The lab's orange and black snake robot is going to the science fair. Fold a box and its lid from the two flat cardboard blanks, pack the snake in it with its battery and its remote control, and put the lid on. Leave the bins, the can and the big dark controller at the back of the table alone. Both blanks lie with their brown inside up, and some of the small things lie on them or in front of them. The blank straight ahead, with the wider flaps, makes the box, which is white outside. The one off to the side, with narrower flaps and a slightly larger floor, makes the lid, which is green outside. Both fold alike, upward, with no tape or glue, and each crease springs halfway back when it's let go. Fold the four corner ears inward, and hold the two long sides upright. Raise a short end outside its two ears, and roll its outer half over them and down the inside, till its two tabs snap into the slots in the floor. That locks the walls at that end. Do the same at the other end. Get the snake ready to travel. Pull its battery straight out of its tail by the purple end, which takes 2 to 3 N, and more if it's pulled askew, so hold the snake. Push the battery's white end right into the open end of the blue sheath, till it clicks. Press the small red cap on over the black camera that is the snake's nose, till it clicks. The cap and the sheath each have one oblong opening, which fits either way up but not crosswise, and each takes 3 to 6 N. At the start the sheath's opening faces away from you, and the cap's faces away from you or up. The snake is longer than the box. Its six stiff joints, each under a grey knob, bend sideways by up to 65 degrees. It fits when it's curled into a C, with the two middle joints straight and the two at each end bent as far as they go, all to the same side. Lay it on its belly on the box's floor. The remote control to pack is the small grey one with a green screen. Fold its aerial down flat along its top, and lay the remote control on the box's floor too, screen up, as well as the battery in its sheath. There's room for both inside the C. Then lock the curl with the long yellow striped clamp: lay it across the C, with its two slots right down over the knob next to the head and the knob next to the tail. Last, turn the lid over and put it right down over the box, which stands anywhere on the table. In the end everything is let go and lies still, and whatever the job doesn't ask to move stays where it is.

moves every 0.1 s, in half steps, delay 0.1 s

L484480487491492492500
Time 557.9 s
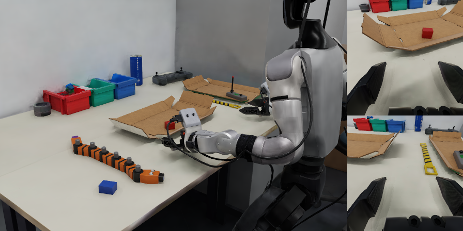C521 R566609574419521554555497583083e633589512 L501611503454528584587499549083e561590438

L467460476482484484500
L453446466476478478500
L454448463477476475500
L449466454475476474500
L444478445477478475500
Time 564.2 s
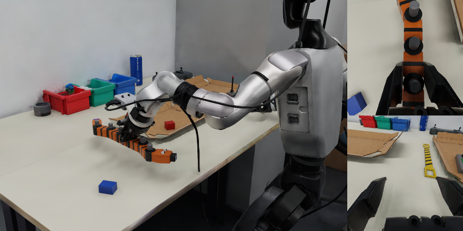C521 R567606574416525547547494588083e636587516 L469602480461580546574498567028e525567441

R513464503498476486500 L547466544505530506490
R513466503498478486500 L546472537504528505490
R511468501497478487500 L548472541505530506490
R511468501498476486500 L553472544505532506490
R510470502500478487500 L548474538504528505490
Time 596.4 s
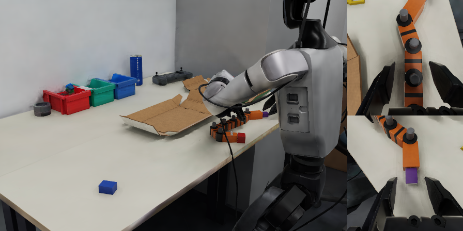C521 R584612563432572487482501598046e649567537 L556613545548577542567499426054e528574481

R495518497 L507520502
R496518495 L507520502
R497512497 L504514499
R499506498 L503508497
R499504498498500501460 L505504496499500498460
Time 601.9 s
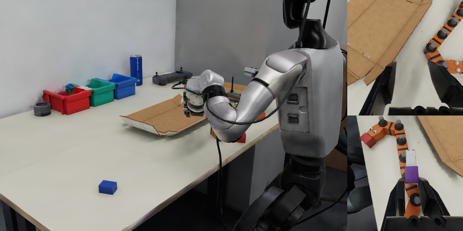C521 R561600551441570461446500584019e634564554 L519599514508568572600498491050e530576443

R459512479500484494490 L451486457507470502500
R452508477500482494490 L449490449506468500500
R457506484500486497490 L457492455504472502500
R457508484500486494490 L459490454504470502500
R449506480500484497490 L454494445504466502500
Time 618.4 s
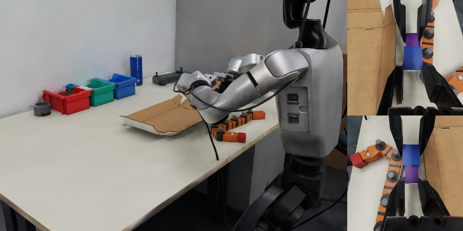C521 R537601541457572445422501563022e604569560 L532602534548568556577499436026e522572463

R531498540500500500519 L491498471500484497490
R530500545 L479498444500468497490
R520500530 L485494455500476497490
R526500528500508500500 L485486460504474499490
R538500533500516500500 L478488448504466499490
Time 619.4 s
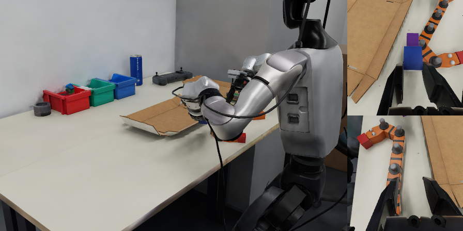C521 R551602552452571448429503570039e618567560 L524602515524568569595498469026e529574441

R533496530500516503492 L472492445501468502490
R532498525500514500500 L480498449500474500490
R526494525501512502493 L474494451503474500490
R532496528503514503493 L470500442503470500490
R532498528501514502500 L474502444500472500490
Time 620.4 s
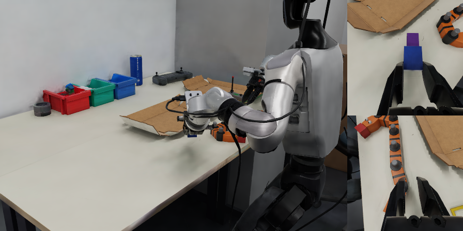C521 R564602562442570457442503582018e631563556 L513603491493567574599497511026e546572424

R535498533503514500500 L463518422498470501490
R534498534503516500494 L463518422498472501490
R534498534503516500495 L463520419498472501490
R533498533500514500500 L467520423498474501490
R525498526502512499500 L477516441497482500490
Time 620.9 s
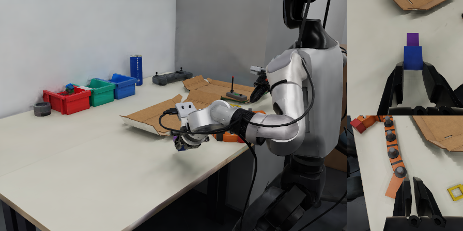C521 R571602567438569463450502587007e636561554 L505607476477566571595498532026e555572421

R515498518502508499493 L484518453497486500490
R509498511502504499493 L488524458496488498490
R506500508 L489526459496488498490
R506502508 L492524462496490498490
R506502508 L497518471496494498490
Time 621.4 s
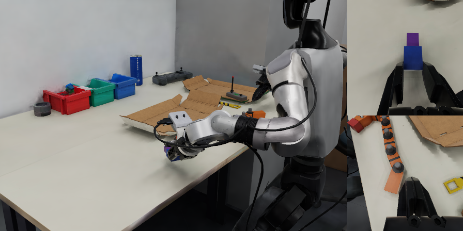C521 R573601569436568465453501588000e637561554 L500610468469566569591499542026e558573421

R508502506 L502518480
R507502505 L506520485
R504502505 L507524489
L508526491
L509526492
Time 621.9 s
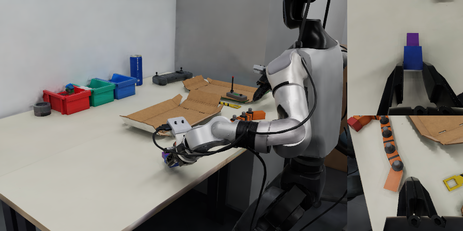C521 R573602570436569465454502589000e637561553 L499613466468566568590499544026e558574421

L508522494
L506516492
L506510492
L506508492
L506508492
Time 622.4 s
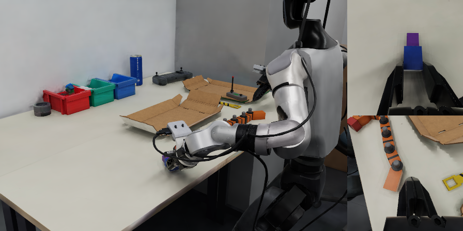C521 R574602570436569466454502589000e637561554 L499615466468566568590499544026e558575421

L506508492
L506506492
L505504496
L503504497
hold
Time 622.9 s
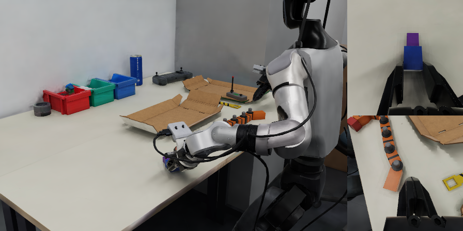C521 R574602570437569465454502589000e637561554 L500616465468567567590499544026e559574421

hold
L502500499502500499521
L500500500502500499521
L500500500500500500517
hold
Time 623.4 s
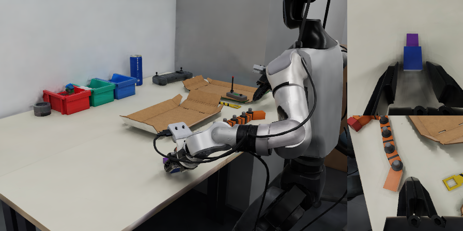C521 R574602570437569465454502589000e637561554 L500616465469567567590498544045e559574421

hold
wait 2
L503458503
L506416508500502500500
L521420534500514500500
L536450559500524500500
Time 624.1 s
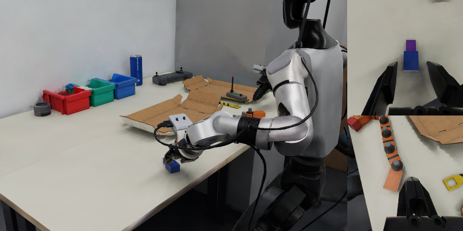C521 R574602570437569465454502589000e637561554 L501606467470568567591500541046e558571420

L536478556499524498500
L540492557499526498500
L544496565499528498500
L547498568499530498500
L549500568497530500500
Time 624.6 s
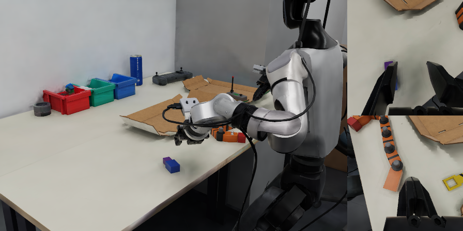C521 R574602570437569465454502589000e637561554 L509603478483569570597501524046e554570420

L551502567496532498500
L551502567496530498500
L551504564496530498500
L554506564495530497500
L553506563495530497500
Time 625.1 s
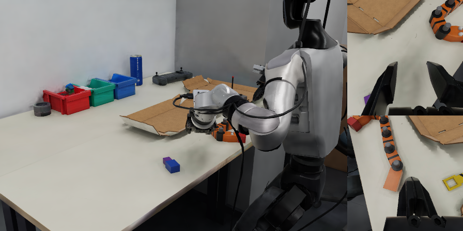C521 R574602570437569465454502589000e637561554 L519602493498570571600503500046e545570424

L554508562493530495500
L554508562493532495500
L553510560492532496500
L554510559492530496505
L554512559492530496505
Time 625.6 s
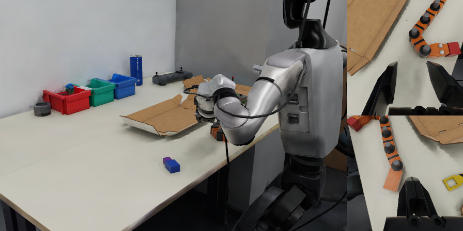C521 R574602570437569465454502589000e637561554 L529601508515572568597503476047e533572435

L549512555490528498500
L548512557492530499500
L545510559491530502500
L542508559491530502500
L542508559491528502500
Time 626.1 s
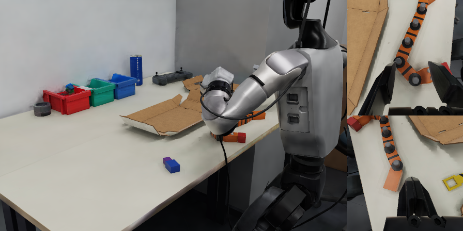C521 R574602570437569465454502589000e637561554 L541602522531573560588501453051e525574452

L539508559493528501500
L536506556494526502500
L521504540497518503500
L517500536498516504500
L514498535498516504500
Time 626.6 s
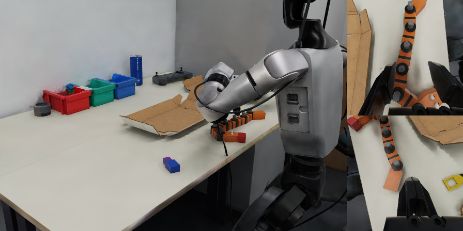C521 R574602570437569465454502589000e637561554 L549603533542576550578498438051e523572468

L515494537501516504500
L510496531500512503500
L509494526501510504500
L508492525501508504500
L505492522503508503500
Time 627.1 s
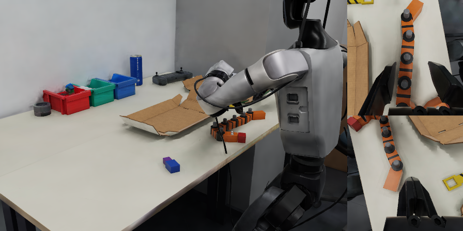C521 R574602570437569465454502589000e637561554 L553603538546577544572496431051e523571475

L505492522503508503500
L505490522504508505500
L505490522504508505500
L501490517504504505500
L499490511
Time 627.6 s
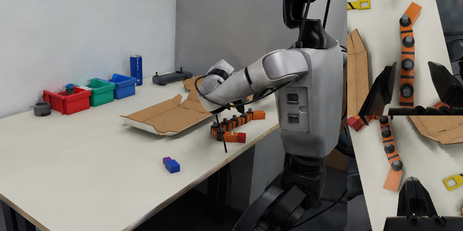C521 R574602570437569465454502589000e637561554 L555604541549577542569496427051e524570478

L498490510
L498490510
L498490510
L498490510
L498492507
L498496504
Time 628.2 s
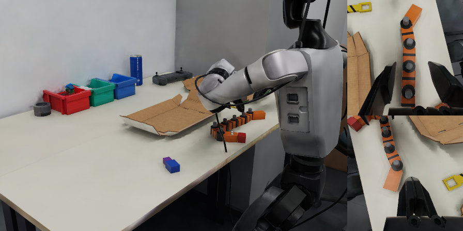C521 R574602570437569465454502589000e637561554 L555603542548577542568498427051e524570479

hold
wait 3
L506520508
L514542514
L518556519500502500500
L517562517
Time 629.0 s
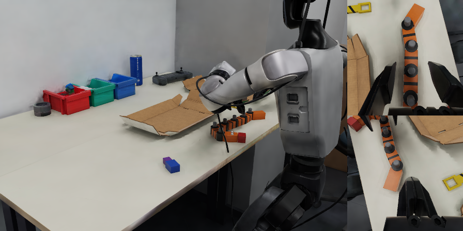C521 R574602570437569465454502589000e637561554 L556606544547577543568499427051e526571481

L512556514
L509548508
L504530502
L504514499
L506504498499502498460
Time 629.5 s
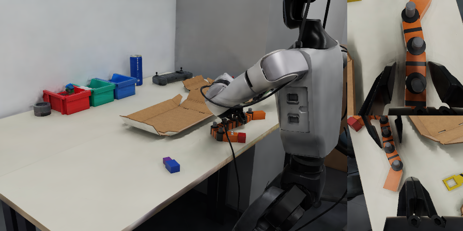C521 R574602570437569465454502589000e637561554 L558616547547577543568499427051e529574482

L505504496499502498460
L505504496499502498464
L503502497500500497473
L503502497500500497473
L503502497499500498473
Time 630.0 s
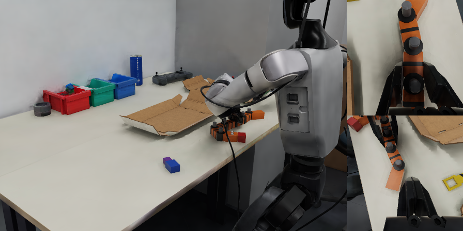C521 R574602570437569465454502589000e636561554 L558616546547577542568499426028e529575483

R480512517 L503502497
R461526535
R453540547
R475564532498500494500 L489502509500492500490
R490580519499500493500 L477502519500484500490
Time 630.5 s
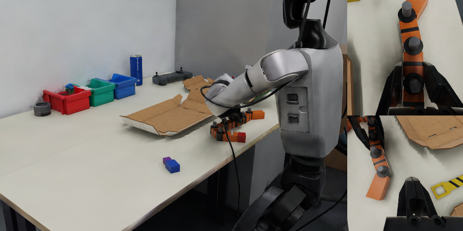C521 R566605576435567466454500589000e629566556 L558616547547577542568499426028e530575483

R515564490 L465502527500476500490
R528536471 L459502529498472501490
R537512454 L469502519498480501490
R529494447 L478502508498488501490
R529494439 L486502502
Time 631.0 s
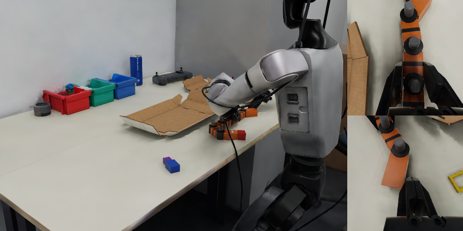C521 R571615572438571467454501589000e630569554 L554616551542576548576499435028e531575484

R524494435 L490502501
R517494433 L490502501
R512492430 L490502501
R502492428 L490502501
R494492427 L493502501
